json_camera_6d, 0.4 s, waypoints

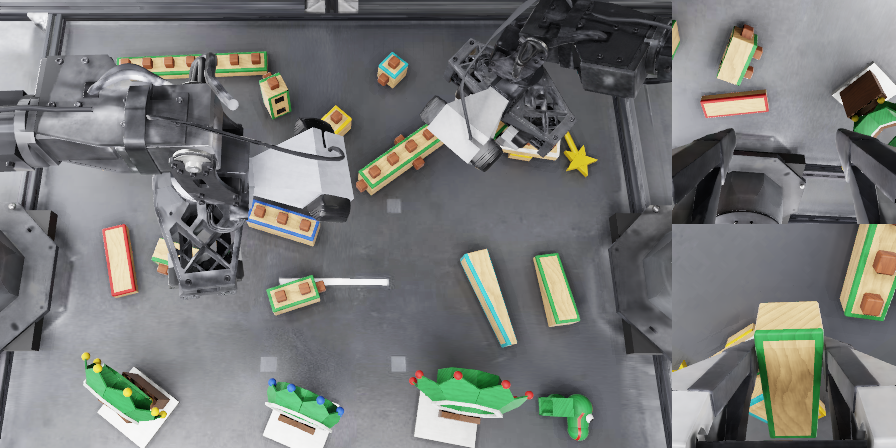R 192 -119 762, 1 29 96, -73 -66 20, 31. L -126 14 577, -19 36 92, 16 93 -33, 56. Camera 806, 0 -29 -96
{"right": {"position": [0.192, -0.119, 0.762], "rotation": [-0.686, 0.698, -0.205, -0.728, -0.655, 0.202], "gripper": 0.031}, "left": {"position": [-0.126, 0.014, 0.577], "rotation": [0.970, -0.083, 0.229, 0.158, 0.931, -0.329], "gripper": 0.056}}

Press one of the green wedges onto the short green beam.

{"right": {"position": [0.223, -0.237, 0.806], "rotation": [-0.223, 0.935, -0.276, -0.975, -0.216, 0.058], "gripper": 0.000}, "left": {"position": [-0.126, 0.014, 0.577], "rotation": [0.970, -0.083, 0.229, 0.158, 0.931, -0.329], "gripper": 0.057}}
